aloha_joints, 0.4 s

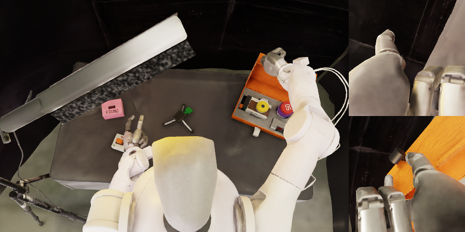R joints 116 -28 -84 54 -132 -41 -14, 679 -391 222, 76 -39 -52, -46 -89 0, 43, tips -42 -77 199, -39 -129 198, -18 -80 97, 2 -80 89, 20 -86 80. L joints -20 -16 80 121 -57 -40 -19, 408 193 136, 89 -45 6, 30 47 -83, 93, tips -55 53 197, -54 164 195, -16 78 99, 5 79 94, 23 83 83. Camera 9 25 1272, 34 2 -94, 3 -100 -1
[-0.356, -0.282, 1.399, 2.117, -0.997, -0.704, -0.332, 0.98, -0.055, 0.053, 0.197, -0.054, 0.164, 0.195, -0.016, 0.078, 0.099, 0.005, 0.079, 0.094, 0.023, 0.083, 0.083, 2.020, -0.486, -1.465, 0.935, -2.297, -0.714, -0.243, 0.45, -0.042, -0.077, 0.199, -0.039, -0.129, 0.198, -0.018, -0.080, 0.097, 0.002, -0.080, 0.089, 0.020, -0.086, 0.080]

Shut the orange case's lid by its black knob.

[-0.356, -0.282, 1.399, 2.117, -0.997, -0.704, -0.332, 1.00, -0.055, 0.053, 0.197, -0.054, 0.163, 0.195, -0.016, 0.078, 0.099, 0.005, 0.079, 0.094, 0.023, 0.083, 0.083, 1.964, -0.480, -1.447, 0.843, -2.270, -0.753, -0.199, 0.44, -0.042, -0.077, 0.199, -0.039, -0.129, 0.198, -0.018, -0.080, 0.097, 0.002, -0.080, 0.089, 0.020, -0.086, 0.080]
